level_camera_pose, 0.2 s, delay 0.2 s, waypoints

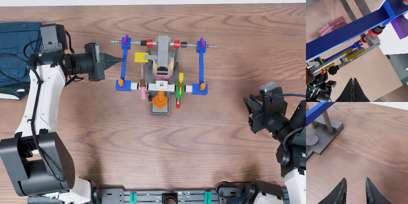R 279 705 258, -37 49 79, 91 1 42, 20. L -98 660 363, 86 39 31, -9 -49 86, 0. Camera 891, 0 94 33, 100 0 0
R570676314463549579591501542020 L476665341586539531491451586000

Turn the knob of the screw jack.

R569675314460547579589500545020 L475665341587539531491451587000
